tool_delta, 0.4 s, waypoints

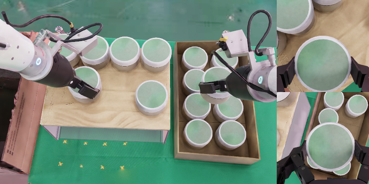R 207 710 328, -11 90 42, 97 0 25, 84. L -142 722 331, 22 94 25, 75 0 -66, 84. Camera 969, 0 92 39, 100 0 0

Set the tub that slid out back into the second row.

R500500500500500500486 L512499514499501500486
